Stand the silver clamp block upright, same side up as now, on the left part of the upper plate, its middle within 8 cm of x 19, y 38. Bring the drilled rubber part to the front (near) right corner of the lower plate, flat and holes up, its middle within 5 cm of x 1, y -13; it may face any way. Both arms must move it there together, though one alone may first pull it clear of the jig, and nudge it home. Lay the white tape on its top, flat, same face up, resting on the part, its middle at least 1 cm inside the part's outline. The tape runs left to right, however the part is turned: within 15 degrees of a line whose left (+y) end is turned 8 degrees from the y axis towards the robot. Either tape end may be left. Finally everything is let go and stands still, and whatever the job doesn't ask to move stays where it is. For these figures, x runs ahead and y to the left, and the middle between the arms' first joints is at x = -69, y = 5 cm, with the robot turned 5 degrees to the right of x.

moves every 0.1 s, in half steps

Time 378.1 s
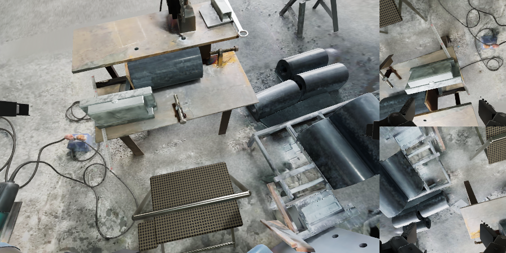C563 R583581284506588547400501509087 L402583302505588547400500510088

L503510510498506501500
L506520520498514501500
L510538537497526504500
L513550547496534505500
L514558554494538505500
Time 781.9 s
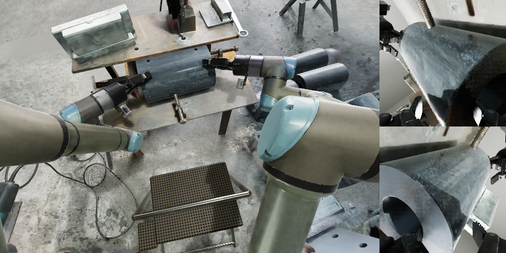C563 R506649394407519532466423446070 L450649380565524572444580523071

R492512497498498501505 L501510502
R492512497498500501506 L501510502
R497512499 L501510502
R497510499 L501508502
R499510498 L501508502
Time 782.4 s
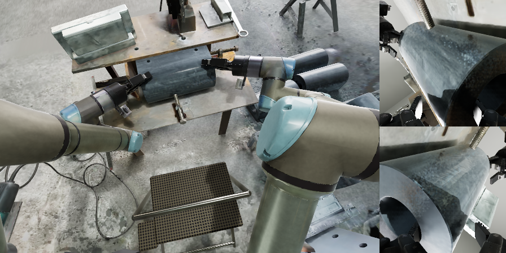C563 R506649394407519532466423446076 L450650380565524572444580523071

R499510498 L501508502
R499510498 L501508502
R500510500 L501506502
R500510500 L501506502
R500508500 L501506502
L501506502
L501506502
L501506502
L501506502
L501506502
L501506502
L501506502
L501506502
L501506502
L501506502
R497502499 L500510500
R495504498 L500514500
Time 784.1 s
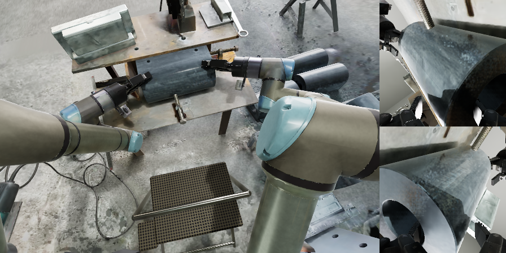C563 R505651394407519531466422447076 L450650380565524572444580523071

R492504497 L500514500
R493502499 L500516500
R495500498 L500514500
R496500500 L500514500
R497498499 L501514502
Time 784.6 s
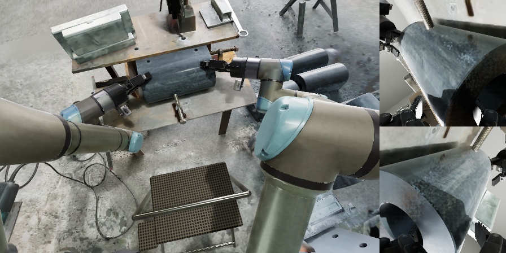C563 R504651394407519531466422447076 L450650380565524572444580524070

R498496501 L501514502
R500494500 L501510502
R501492502 L500506500
R501492502
R501492502 L502504499
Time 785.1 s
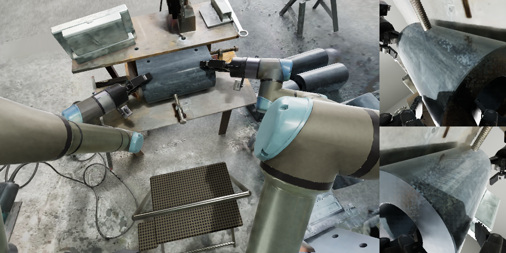C563 R504651394407519531466422447076 L450651380565525572444580523070

R503490501 L503502501
R503490501
R503492501
R504494500
R504494500 L501500502
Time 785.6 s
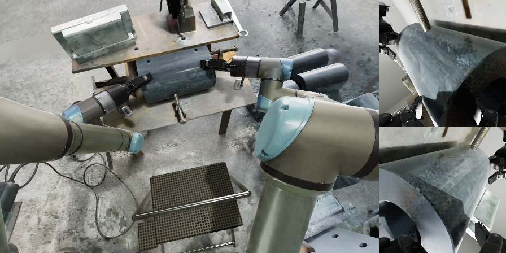C563 R504650394407519531466422447076 L451652380564525572444580523070

R504494500 L503500501
R504496500 L503500501
R504496500 L503500501
R504496500 L501500502
R502496499 L502500504
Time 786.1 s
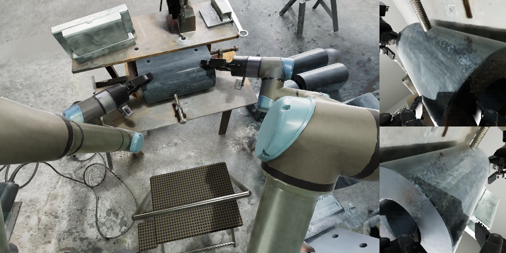C563 R505650394407519531466422447076 L451652380564525572444580523070

R502498499
R502498499
R502498499
R502500499 L501500502
hold
hold
hold
R499502498
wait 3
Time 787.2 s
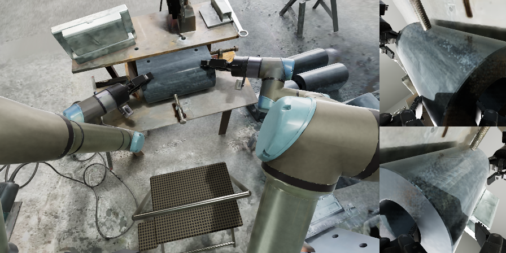C563 R505650394407519531466422447076 L451652381564525572444580523070

hold
L500496500
R500498500 L500494500
L501492502
L501490502
L500490500
L498490501
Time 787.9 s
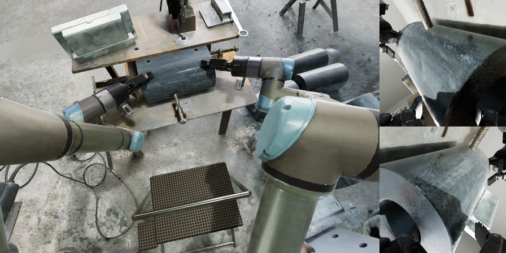C563 R505650394407519531466422447076 L451651381564525572444580523070

R500498500 L498490501
L498494501
L500492500
R500498500 L499494498
L499494498
L499494498
L499494498
L499494498
L500494500
L500494500
R500498500 L500494500
L500494500
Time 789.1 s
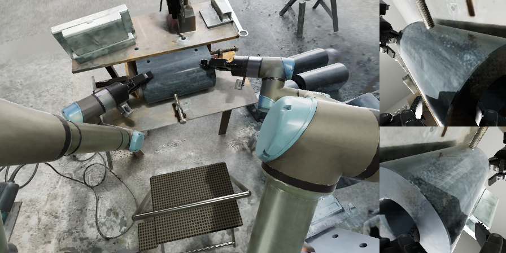C563 R505649394407519531466422447076 L451650381565526572444580522071

L500494500
L500492500
R500496500 L500492500
L499492503
L499492503
L499492503
R500496500 L499492503
R500496500 L499492503
R500496500 L499492503
R500494500 L499492503
R500494500 L499492503
R500494500 L500492500
R500500500 L500500500
hold
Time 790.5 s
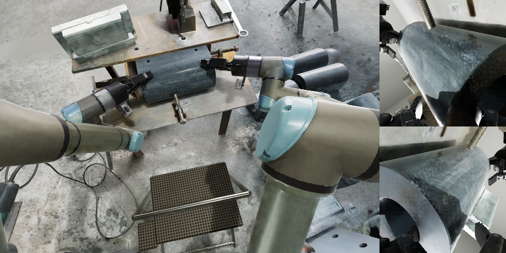C563 R505649394407519531466422447076 L451650380565525572444580522071

R500502500 L500504500
R500504500 L499512503
R500506500 L496522506
R500508500 L496522506
R500510500 L496516505
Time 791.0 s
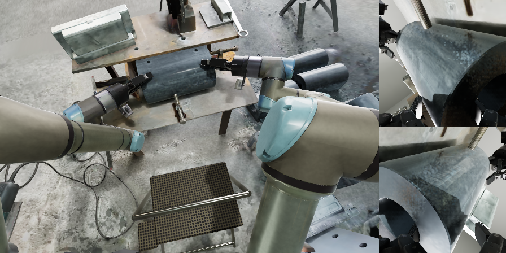C563 R505649394407519532466422447076 L451651381565524572444580524070

R500510500 L498510501
R500520500 L498510501
R500518500 L498510501
R500518500 L500510500
R500514500 L500510500
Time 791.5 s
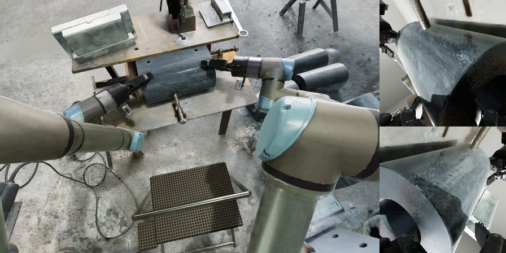C563 R505650394407519532466423446076 L451652381565524572444580523070

R500514500 L500506500
R500514500 L500506500
R500512500 L500506500
R500508500 L500504500
R500504500 L500504500
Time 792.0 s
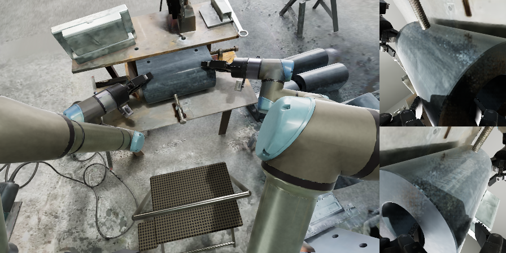C563 R505651394407519531466422447076 L451652381565524572444580523071

L500504500
L500506500
L500506500
L500504500
R498500501 L501502502
R498498501 L501498502
hold
L501496502
R500496500 L501494502
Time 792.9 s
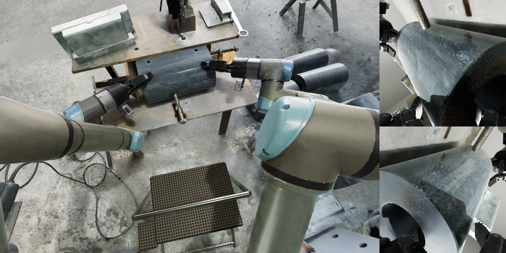C563 R505651394407519531466422447076 L451652381565525572444580523071

R500494500 L502494499
R500494500 L502494499
R500494500 L503496496
R500494500 L503496496
R500494500 L504496495
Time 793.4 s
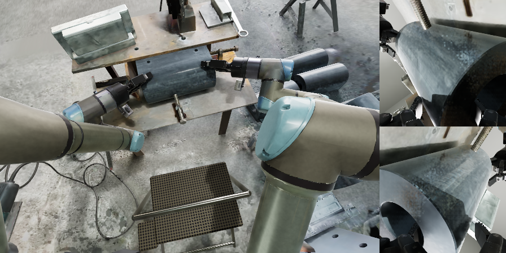C563 R505651394407519531466422447076 L451651381564525572444580522070

R500496500 L503496496
L502498495
R500498500 L502498495
L502496495
R500498500 L503496496
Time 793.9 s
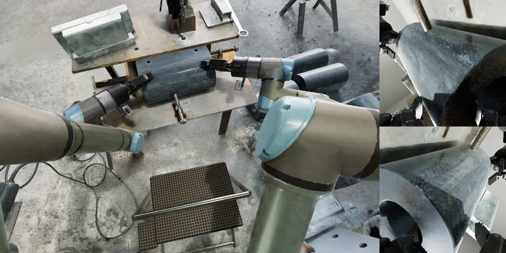C563 R505650394407519531466422447076 L451651380564525572444580523070

L500496496
R500498500 L500498496
L500498496
R500498500 L501496497
R500498500 L501496497
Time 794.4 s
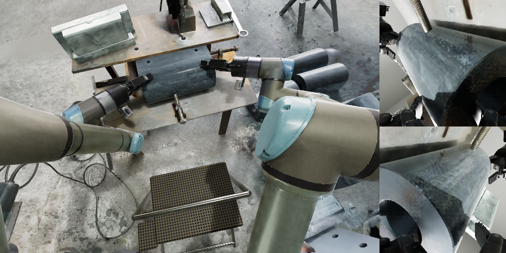C563 R505650394407519531466422447076 L451651380564525572444580523070

L501496497
R500498500
L500498500
R500498500
L500498500
R500498500
hold
R500498500
L500498500
hold
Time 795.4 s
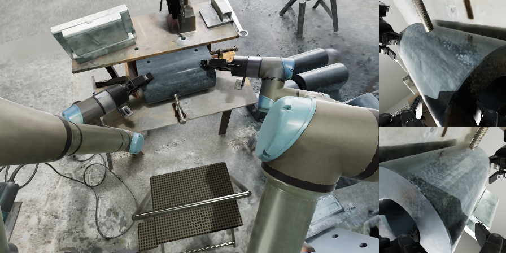C563 R505649394407519531466422447076 L451651379564525572444580523070

R500498500
hold
hold
hold
L500498500
R500498500
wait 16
L500498500
hold
R498498501
R498498501
R500496500 L500498500
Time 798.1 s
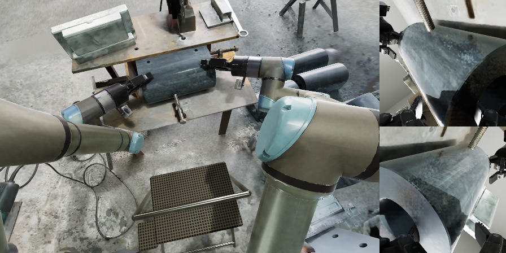C563 R505649394407519531466422447076 L451650379564525572444580523070

R500496500
hold
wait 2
L500496500
hold
R501496502
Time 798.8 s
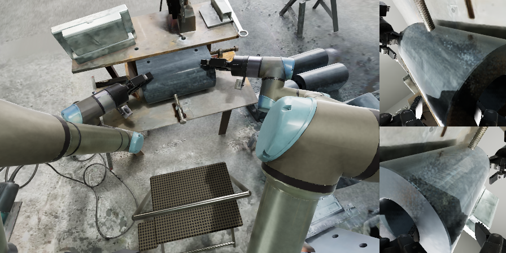C563 R505649394407519531466422447076 L451650379564525572444580522071

R500496500
R500496500 L500496500
R500496500 L500496500
R500496500 L500496500
R501496502
R500496500
R500496500
R500496500
R500496500
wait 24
R501496502
R501494502
R501494502
R502494499
R502494499
R502494499 L501500502
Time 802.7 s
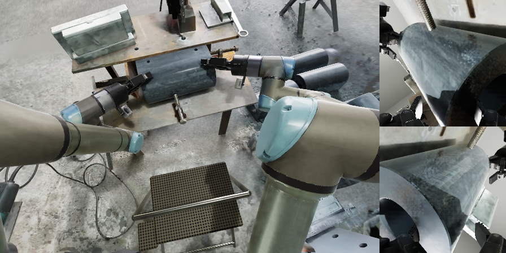C563 R505648394407519531466422447076 L451650379565525572444580523071

R503496501
R503496501
R503496501
R504496500
R504496500
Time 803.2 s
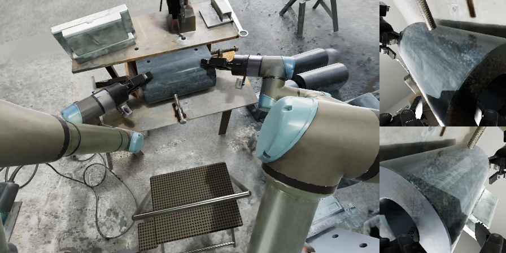C563 R505648394407519531466422447076 L451649380565525572444580523071

R504496498
R504496498
R504496498
R504496500
R504498500 L501502502
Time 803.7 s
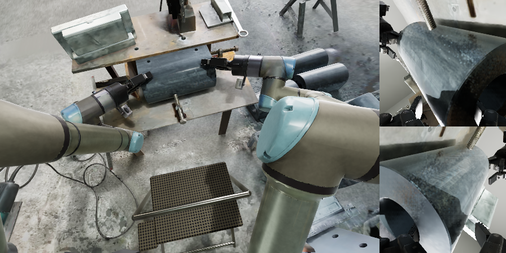C563 R505648394407519531466422447076 L451649380565525572444580523071

R504498500
R504498498
R502496499
R502496499
R502496499
R502496499
R504496498 L501502502
R504496500
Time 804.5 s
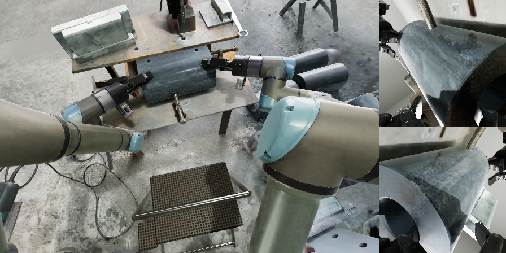C563 R505648393407519531466422447076 L451649380564525572444580523071

R504496500
R503496501
R502496499
R504496498
R504496498
R504496500
R504496500 L501502502
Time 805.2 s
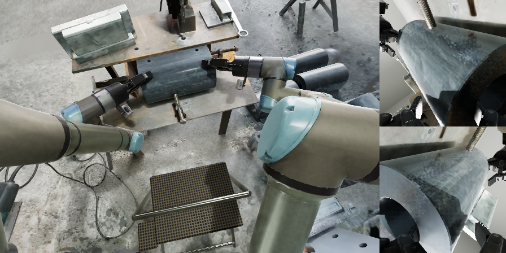C563 R505648393407519531466422447076 L451649380564525572444580523071

R504496500
R504496500
R504496500
R504496498
R504496498
R504496500
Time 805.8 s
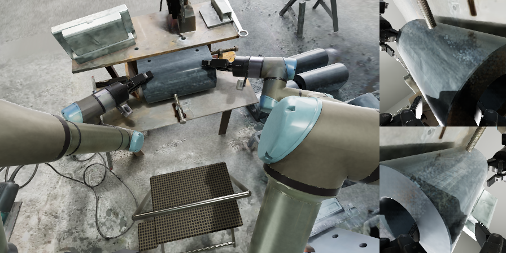C563 R506648392407519531466422447076 L451649380564525572444580523071

R504496500
R504496500 L501502502
R504496500
R504496500
R504496500
R504496500
R504496500
R504496500
R504496500 L501500502
R504496500
R506496499
R505496497
R504496500
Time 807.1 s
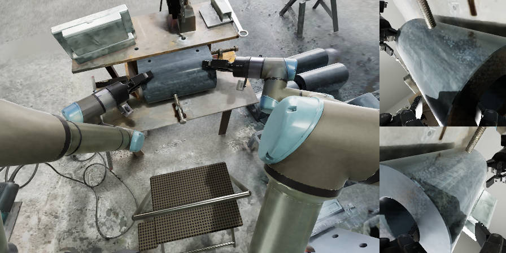C563 R506648392407519531466422447076 L452649381565525572444580523070

R504496500
R504496500 L501500502
R504496500
R504496500
R504496500
R504496500
R504496500
R504496500
R504498500
R504498500
R504498500
R504498500
R504498498
L501498502
hold
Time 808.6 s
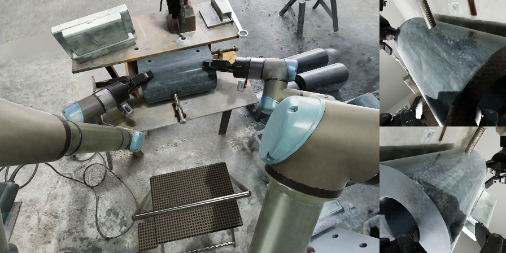C563 R506648391407519531466422447076 L452650381564525572444580523071

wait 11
R503498501
R503496501 L502498499
R504496503
R504496503 L503498501
R504494503
R504494500 L503498501
R504494500 L504498498
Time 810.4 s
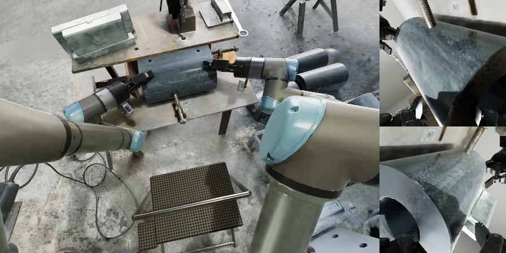C563 R507648391407519531466422447076 L452650381564525572444580522071

R504494500
R504496503 L502498499
R503496501 L502498499
R503498501 L503498501
R504498500
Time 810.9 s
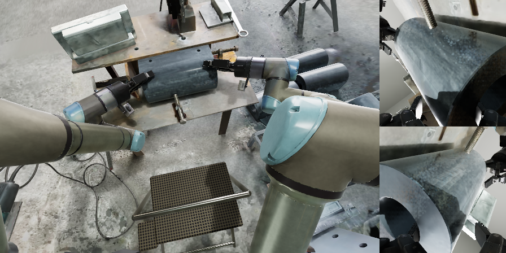C563 R507648391407519531466422447076 L453649381564525572444580523071

R504498500
R504498500 L501500502
R504498500 L501500502
R504498500 L501500502
R503498501 L501500502
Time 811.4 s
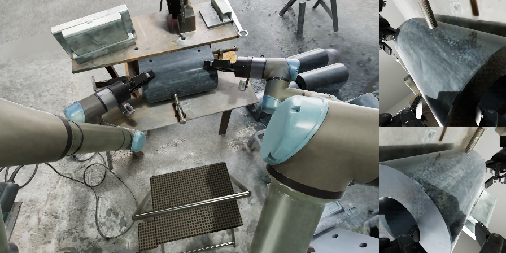C563 R508648391407519531466422447076 L453649381565525572444580523071

R503498501 L501500502
R503498501 L501500502
R504498500 L503500501
R504496500
R504496500
R503496501 L501500502
R503498501
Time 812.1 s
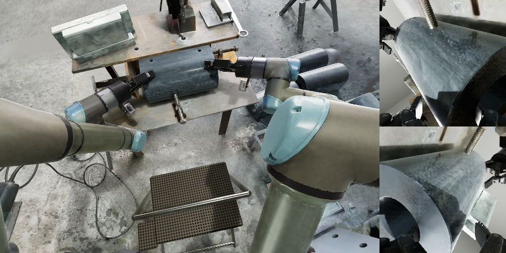C563 R508648391407519531466422447076 L453649381565525572444580523071

R504498503
R503498501 L503500501
R505498502
R504498500
R504498500
R503496501 L503500501
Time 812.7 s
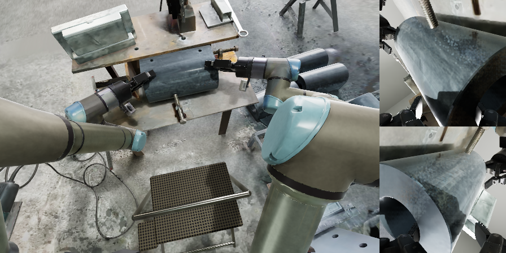C563 R509648391407519531466422447076 L454649382564525572444580523071

R504496503
R505496502
R503496501
R504496500 L503500501
R504496500
R504496500
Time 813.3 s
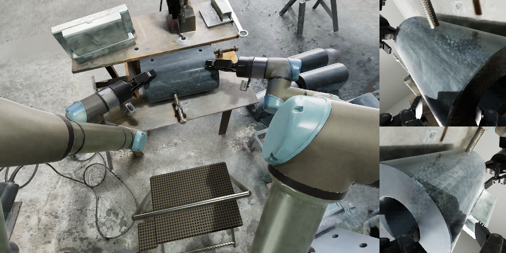C563 R509648391407519531466422447076 L454649382565525572444580523071

R503498501 L502500499
R503498501 L503500501
R503498501
R503498501
R503498501
R503496501 L503502501
R504496500
R505496502
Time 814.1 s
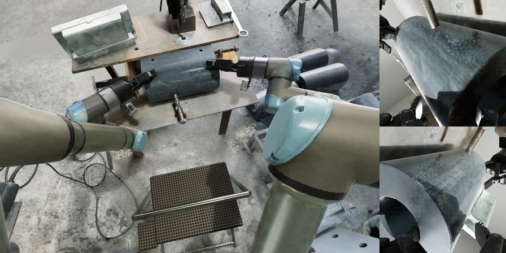C563 R510648391407519531466422447076 L455649382564525572444580523071

R503498501 L503500501
R503498501
R503496501
R503496501
R505496502 L503500501
R505496502
R505496502
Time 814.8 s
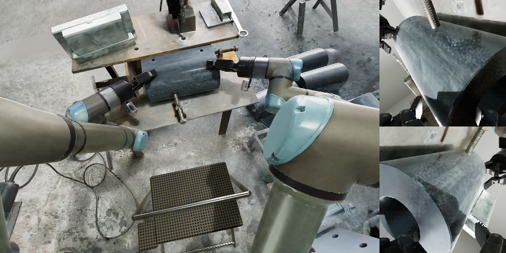C563 R510648391407519531466422447076 L455649382564525572444580523071

R503496501 L503500501
R504496503
R504496503
R503498501
hold
R503498501
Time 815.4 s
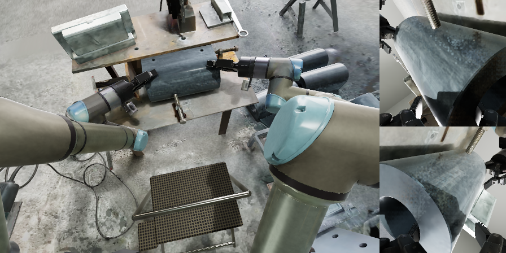C563 R510648391407519531466422447076 L456649382564525572444580523071

R504498500 L501500502
R504498500
R503498501
hold
hold
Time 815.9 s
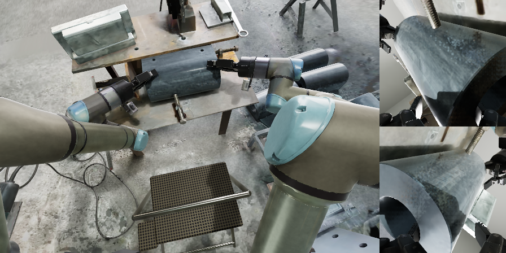C563 R511648391407519531466422447076 L456649382565525572444580523071

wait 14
L502500499
R503498501
R503498501 L503500501
R504496500
R505496502 L504500500
R505496502 L504502500
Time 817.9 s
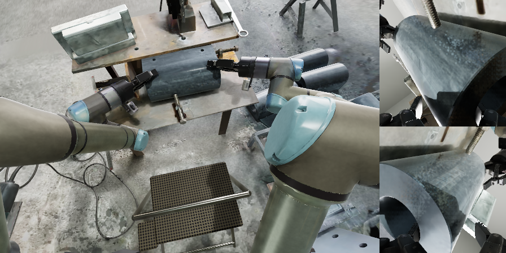C563 R511648391407519531466422447076 L456649383564525572444580523071

R505498502 L504502500
R505498502 L504500500
R505498502 L504500500
R505496502 L504500500
R505496502 L504500500
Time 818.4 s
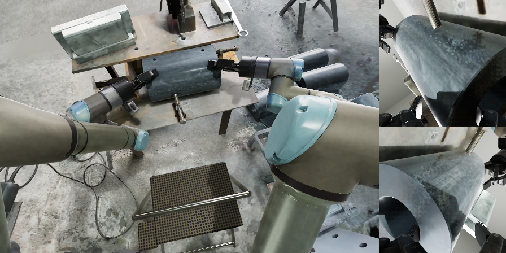C563 R511648391407519531466422447076 L456649383564525572444580523071

R505496502 L504500500
R505498502 L504500500
R505496502
R505498502
R505496502 L503500501
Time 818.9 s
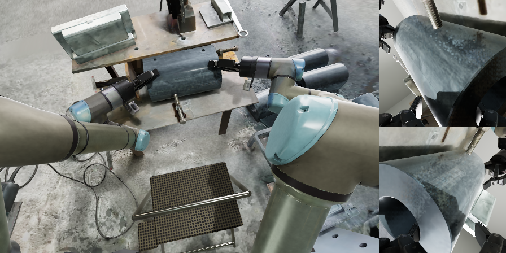C563 R512648391407519531466422447076 L457649383564525572444580523071

R505496502
R505496502 L503500501
R504496503 L503500501
R504496503
R505496502
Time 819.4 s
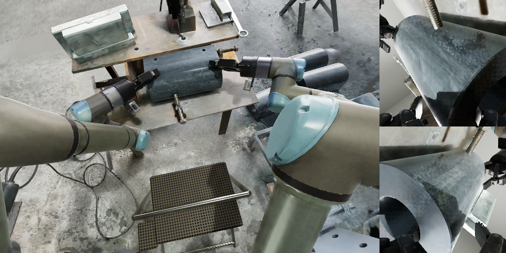C563 R513648391407519531466422447076 L458649383564525572444580523071

R505498502 L503500501
R505498502
R505496502 L503500501
R504496503
R505496502 L503500501
